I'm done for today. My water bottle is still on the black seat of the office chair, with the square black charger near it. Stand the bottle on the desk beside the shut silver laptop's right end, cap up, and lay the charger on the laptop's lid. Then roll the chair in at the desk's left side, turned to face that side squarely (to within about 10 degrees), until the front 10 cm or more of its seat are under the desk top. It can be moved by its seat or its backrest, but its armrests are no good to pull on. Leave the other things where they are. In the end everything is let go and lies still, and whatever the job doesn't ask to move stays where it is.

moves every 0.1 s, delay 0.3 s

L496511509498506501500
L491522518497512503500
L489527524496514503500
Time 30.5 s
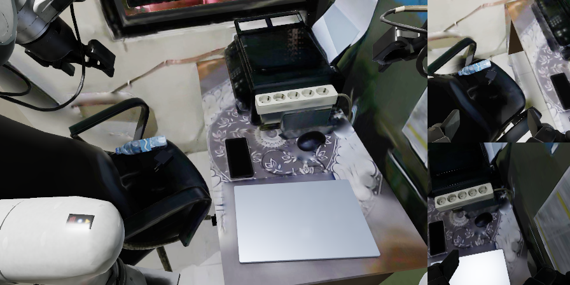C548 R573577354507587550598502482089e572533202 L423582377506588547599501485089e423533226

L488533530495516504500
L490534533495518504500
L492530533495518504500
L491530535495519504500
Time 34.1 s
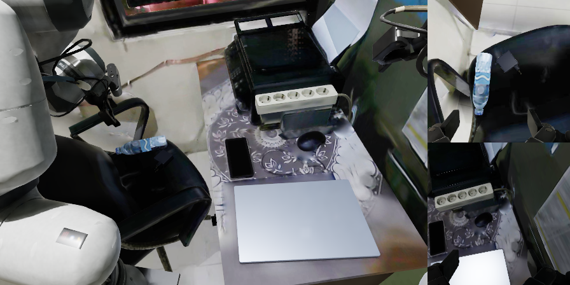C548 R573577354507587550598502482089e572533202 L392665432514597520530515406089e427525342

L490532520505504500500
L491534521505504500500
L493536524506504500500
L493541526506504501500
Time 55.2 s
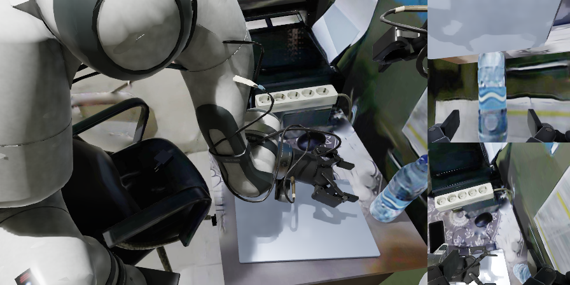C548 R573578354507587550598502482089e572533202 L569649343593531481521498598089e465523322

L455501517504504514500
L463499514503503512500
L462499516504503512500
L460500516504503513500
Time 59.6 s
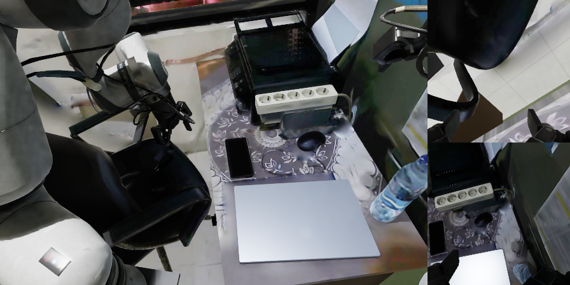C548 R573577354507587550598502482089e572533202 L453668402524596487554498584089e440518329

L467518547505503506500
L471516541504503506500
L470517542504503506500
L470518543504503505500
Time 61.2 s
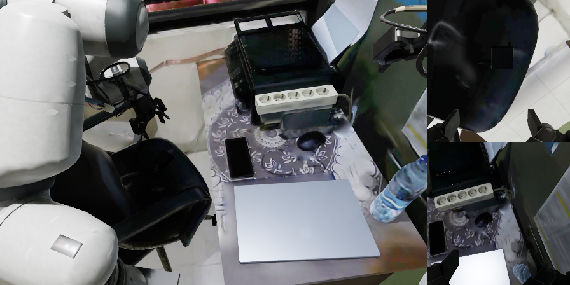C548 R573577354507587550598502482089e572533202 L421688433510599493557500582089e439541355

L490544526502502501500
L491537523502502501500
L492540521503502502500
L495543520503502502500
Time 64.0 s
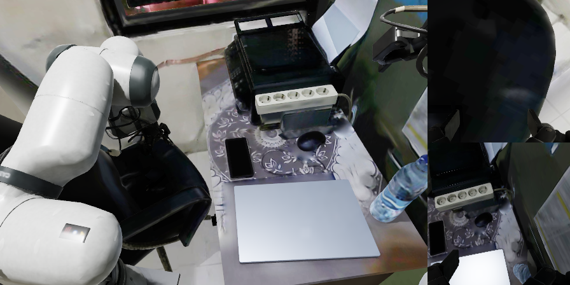C548 R573577354507587550598502482089e572533202 L415729443508600495559500581089e432578369

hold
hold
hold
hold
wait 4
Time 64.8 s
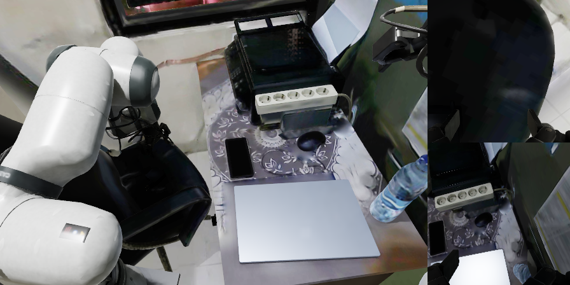C548 R573577354507587550598502482089e572533202 L415729443508600495559500580089e432578369

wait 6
L496497484
L492494470
L492493469
L494491464500502499500
L496490464501502498500
L497490465501502498500
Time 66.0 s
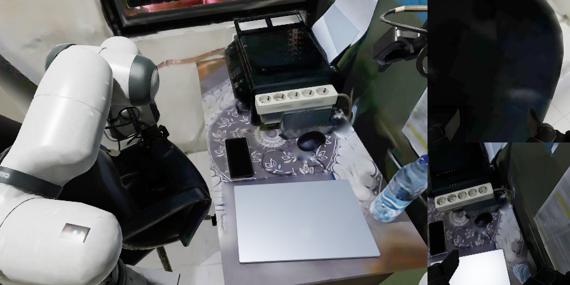C548 R573577354507587550598502482089e572533202 L413730440506600494559501581089e432577369

L498491474501502497500
L499492478501502497500
L499494482502501497500
L499495484502501497500
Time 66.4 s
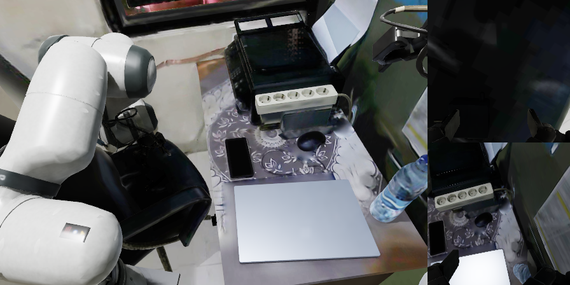C548 R573577354507587550598502482089e572533202 L411730430504600493560503580089e432572368

L499496485502501497500
L500496488502501497500
L500495490502501497500
L500495491502501497500
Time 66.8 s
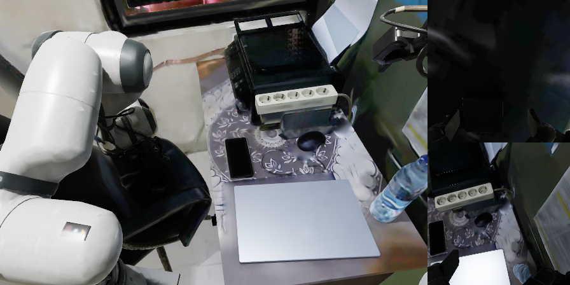C548 R573577354507587550598502482089e572533202 L409730424504600493560503580089e431569368

L500495491502501497500
L500495492502501497500
L501495495501501497500
L501495498
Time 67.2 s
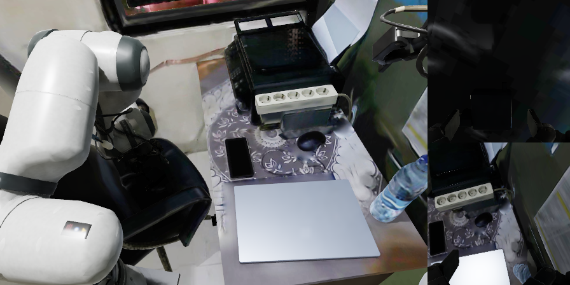C548 R573577354507587550598502482089e572533202 L409730421505600493560503580089e430568368

L502495501
L502495501
L502495501
L502495501
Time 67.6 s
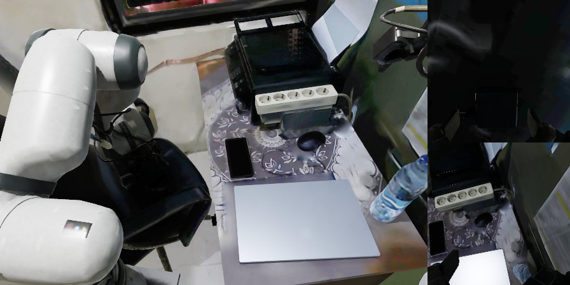C548 R573577354507587550598502482089e572533202 L408730419505600493561502580089e429567367

L502495500
L502496500
L501498499
hold
hold
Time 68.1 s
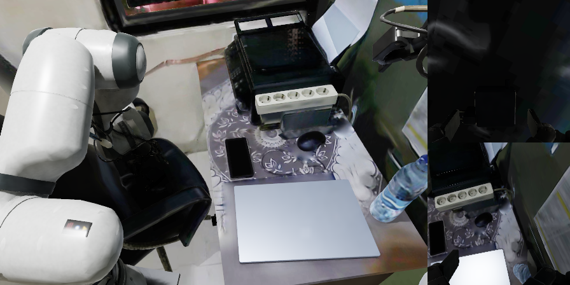C548 R573577354507587550598502482089e572533202 L409729419507600494561501579089e429567367

hold
hold
hold
hold
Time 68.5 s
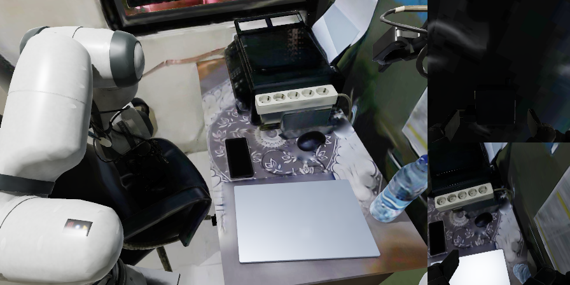C548 R573577354507587550598502482089e572533202 L409729419507600494561500579089e428566367

L500510500500499501500
L501518499
L501524499500498501500
L499523501
L498523504
L497522507
L497521508
L498521508
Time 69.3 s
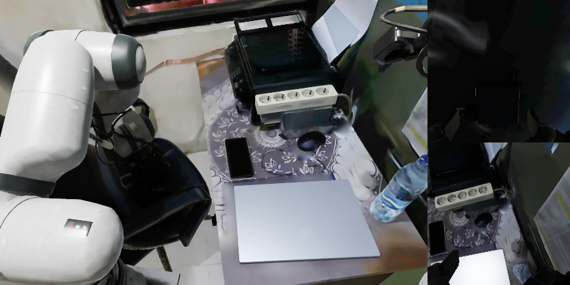C548 R573577354507587550598502482089e572533202 L410732417508599493561501580089e428568368

L498520508
L498520507
L498520507
L497517507
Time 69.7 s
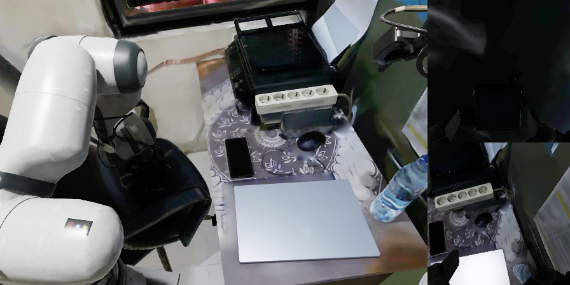C548 R573577354507587550598502482089e572533202 L410735417508599493561501580089e428571368

L497514507
L498512507
L499511507
L499509506
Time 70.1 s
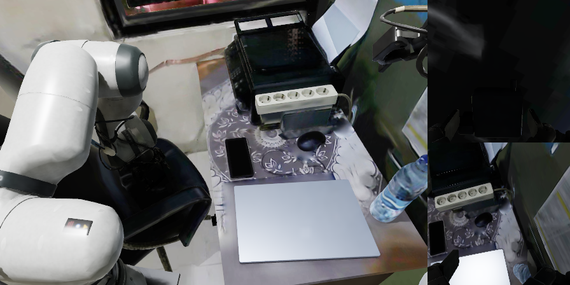C548 R573577354507587550598502482089e572533202 L410738417508599493560501580089e428573369

L499507504501499501460
L499503502501499500460
L499500501500499500460
L499498500500499500463
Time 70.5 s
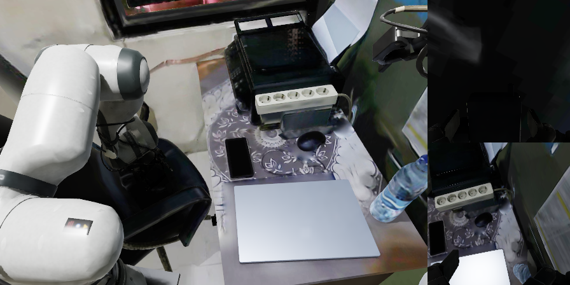C548 R573577354507587550598502482089e572533202 L410740418507600494561500580089e428576369

L500498500500499500473
L500498499500500500475
L500498499500500500475
L500498499500500500475
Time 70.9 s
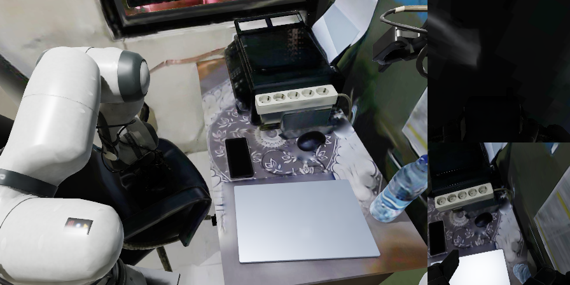C548 R573577354507587550598502482089e572533202 L410741419507600495560500580065e427577369

L500498499
L500498499
L500498499
L500498499
L500498499
L500498499
L500498499
L500498499
L500498499
L500498499
L500498499
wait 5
L503477498
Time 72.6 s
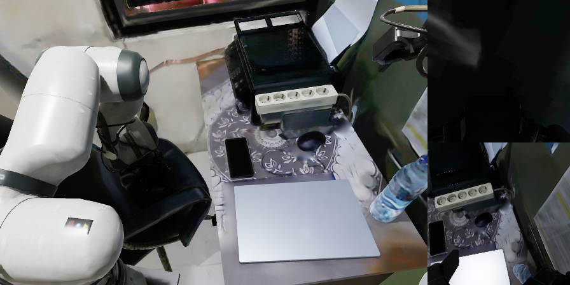C548 R573577354507587550598502482089e572533202 L409741418507600495559500580065e427576369

L506454497
L508433495
L510419493
L511414487
L513414481497502500490
L518417474496504500490
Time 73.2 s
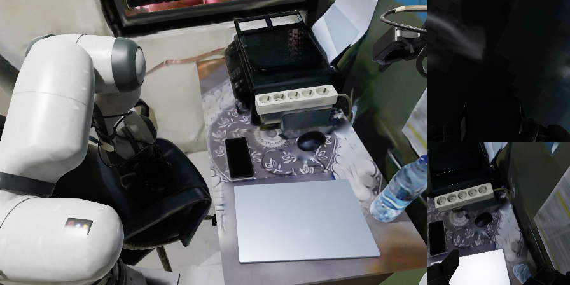C548 R573577354507587550598502482089e572533202 L410731420507600497559498581065e428567367

L522420471496505500490
L528424466497508500490
L532427464497509500490
L536430461497511500490
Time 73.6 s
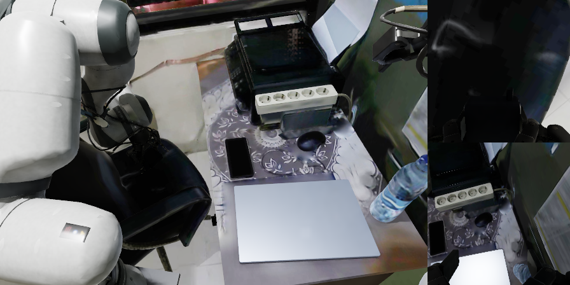C548 R573577354507587550598502482089e572533202 L414707418507600497561498579065e433547359

L538431460497512500490
L540433460498512500490
L541434460498512500490
L544439459498513500490
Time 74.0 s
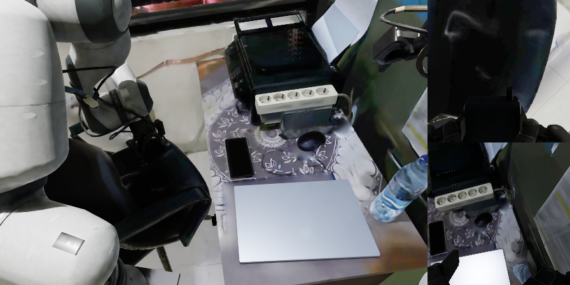C548 R573577354507587550598502482089e572533202 L424688409506600496569499572065e437529345

L547443458499513499490
L545453462499512499490
L541462466499510499490
L537468470499509499490
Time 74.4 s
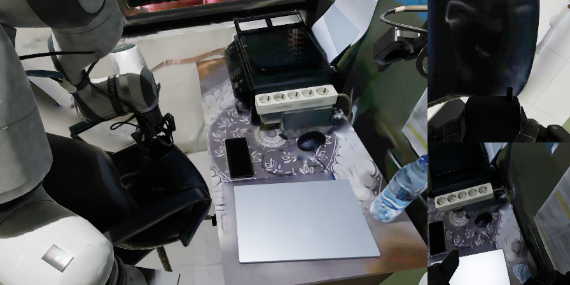C548 R573577354507587550598502482089e572533202 L437671399504600494578500562065e438516328

L525477480499506500490
L526480482499506500490
L529482481499507500490
L536482479499509501490
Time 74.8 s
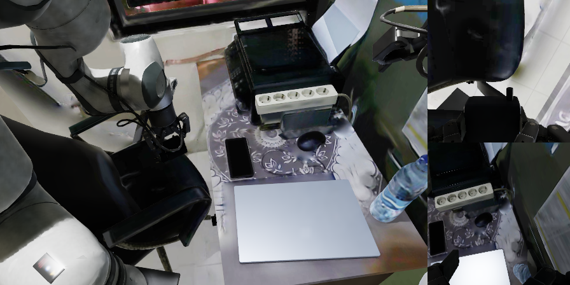C548 R573577354507587550598502482089e572533202 L450662388505600493585500552065e434510315

L530484484500507501490
L532485484500507500490
L533487483500507500490
L537488480499508500490
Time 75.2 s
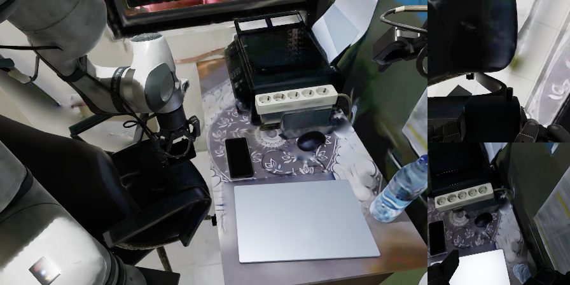C548 R573577354507587550598502482089e572533202 L458659381504600493589500545065e432508309

L530489485499506501490
L532490484499506501490
L534492483500506501490
L539492480500508501490
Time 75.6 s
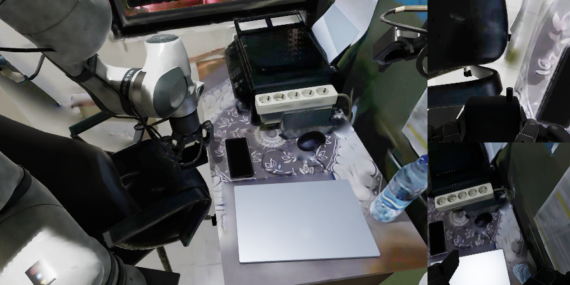C548 R573577354507587550598502482089e572533202 L468657375504600493593499538065e432507305

L532493486500506501490
L533493486500506501490
L535494485500506501490
L541494482500507501490
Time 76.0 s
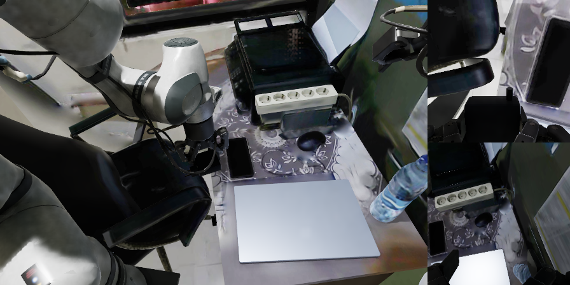C548 R573577354507587550598502482089e572533202 L477657368503600492595499531065e433506303

L534494487500506500490
L537495487500506500490
L540495487500506500490
L546496484500507500490
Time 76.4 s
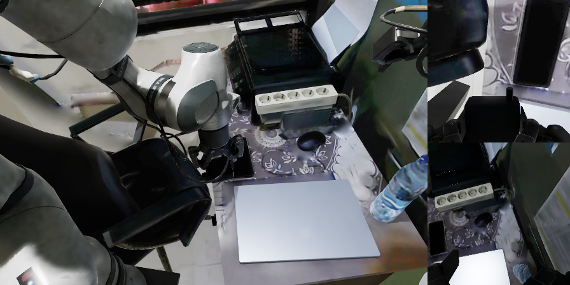C548 R573577354507587550598502482089e572533202 L486657361502600492597500524065e435506302

L540496489499505500490
L542498488499505500490
L544500487499506500490
L549500483499507501490
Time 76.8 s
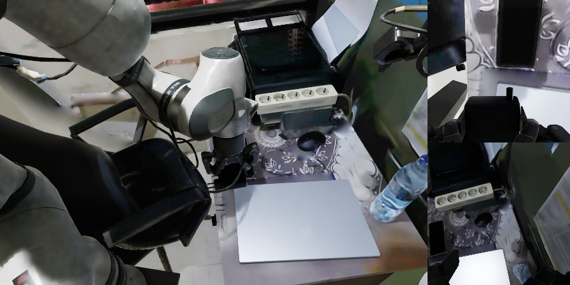C548 R573577354507587550598502482089e572533202 L495656355502600492599500516065e437506301

L542500487499505501490
L544501486498505501490
L545502485498506501490
L549502481498507501490
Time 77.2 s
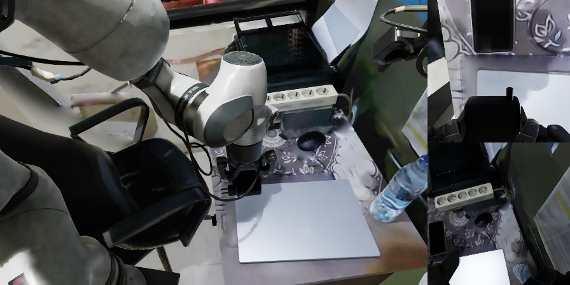C548 R573577354507587550598502482089e572533202 L504656349501600493600499508065e440507300

L541502485498505501490
L541509484498504501490
L541515485498504502490
L543520484498504501490
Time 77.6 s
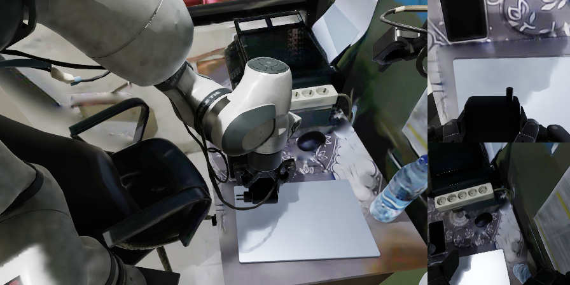C548 R573577354507587550598502482089e572533202 L514656343501600493600499500065e444508301

L539518488498503501490
L534522493
L529523498
L526524500
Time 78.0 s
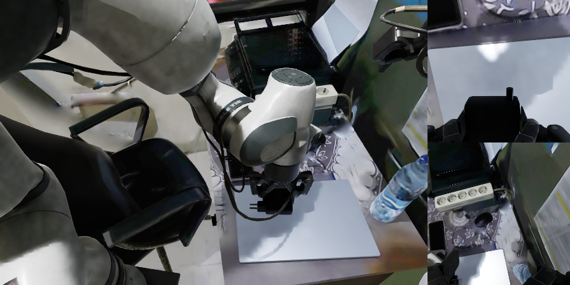C548 R573577354507587550598502482089e572533202 L522659337500600492600500494065e450510302

L524522500
L523519500
L522516500
L521513501
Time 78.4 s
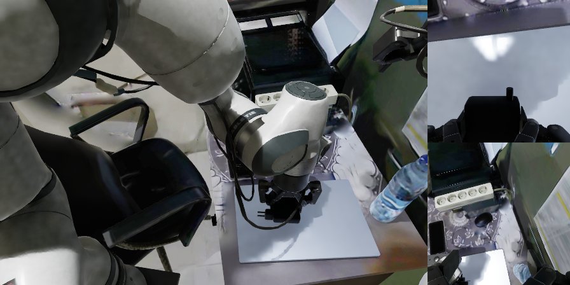C548 R573577354507587550598502482089e572533202 L526665335499600491600501492065e456513305

L521512501
L520512501500499499490
L520512500
L518510501
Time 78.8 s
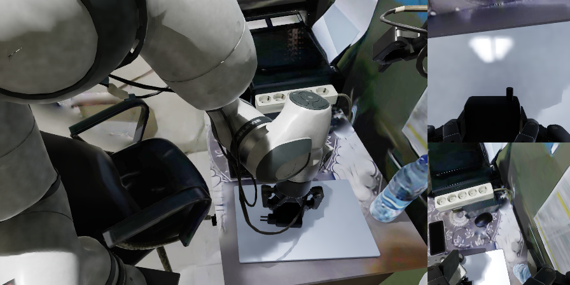C548 R573577354507587550598502482089e572533202 L528669334499600491600501492065e460515307

L517507502
L516505502
L516503503
L516503503
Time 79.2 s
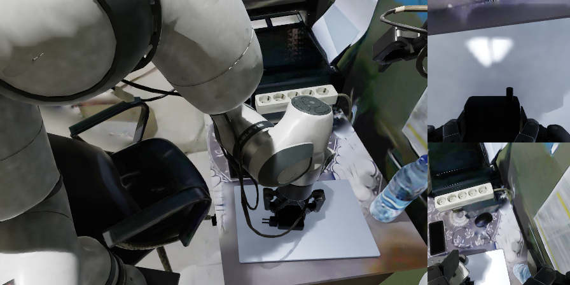C548 R573577354507587550598502482089e572533202 L529672334499600491600501492065e462516308

L516503503
L513503502
L508503502
L503502502
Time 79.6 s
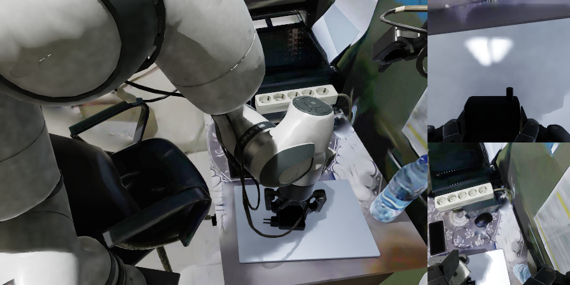C548 R573577354507587550598502482089e572533202 L530672334499600491600500492065e463517308

L500501502
L498501501
L497501501
L497501501
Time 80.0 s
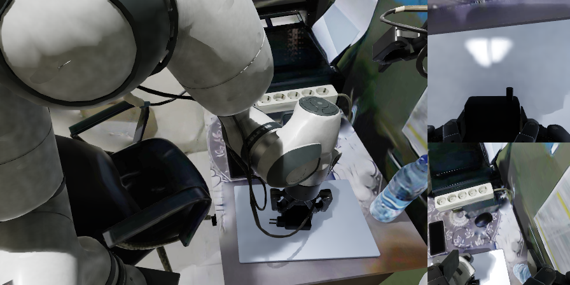C548 R573577354507587550598502482089e572533202 L533673334500600491600499493065e465518308

L497501500
L497501500
L497501500
L498501500
L498501500
L498501500
L498501500
L498501500
L498501500
L498501500
L498501500
L498501500
L498500500
L498500499500501501525
L498500499500501501525
L498500499500501501525
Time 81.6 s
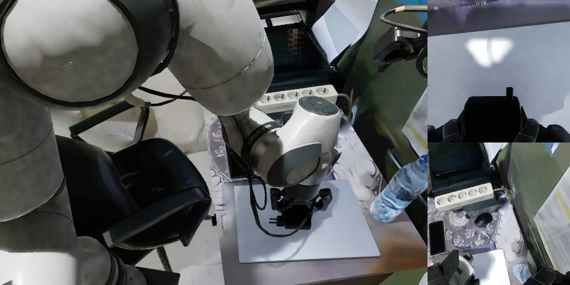C548 R573577354507587550598502482089e572533202 L533673335500600491600499493065e465518308

L500499500500501500517
L503496499501501499508
L503495500
L503495500
